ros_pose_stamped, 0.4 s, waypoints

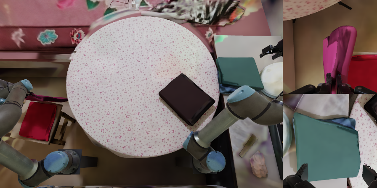R 616 -811 351, 0 18 -98, 0 98 18, 88. L 480 798 24, 12 -26 -96, -98 14 -16, 9. Camera -2 0 1355, 34 -2 -94, 0 -100 2
right_pose: {position: {x: 0.6159, y: -0.8106, z: 0.3505}, orientation: {x: -0.002, y: -0.996, z: -0.090, w: 0.000}}
right_gripper: {position: 0.0876}
left_pose: {position: {x: 0.4796, y: 0.7980, z: 0.0237}, orientation: {x: 0.639, y: -0.755, z: 0.140, w: 0.040}}
left_gripper: {position: 0.0091}

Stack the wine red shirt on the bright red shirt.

right_pose: {position: {x: 0.6159, y: -0.8105, z: 0.3506}, orientation: {x: -0.002, y: -0.996, z: -0.091, w: 0.001}}
left_pose: {position: {x: 0.3306, y: 0.8265, z: -0.0697}, orientation: {x: 0.638, y: -0.763, z: 0.098, w: -0.013}}
left_gripper: {position: 0.0000}
